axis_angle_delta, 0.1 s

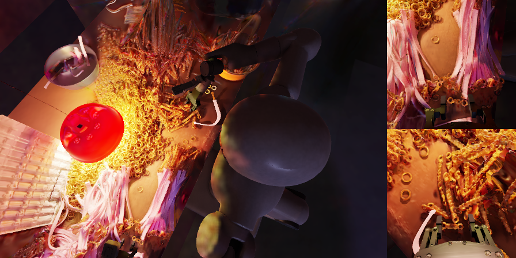R 334 -239 141, 25 33 -91, 80 -59 0, 41. L 277 417 183, 14 -56 -82, -97 -25 0, 35. Camera 123 155 1014, 15 -31 -94, -90 -44 0

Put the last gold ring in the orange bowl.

right position: 0.6 3.6 -0.3; rotation: 0.00 0.02 1.00 2.0; gripper: 4.2
left position: 0.0 0.0 0.0; gripper: 3.5
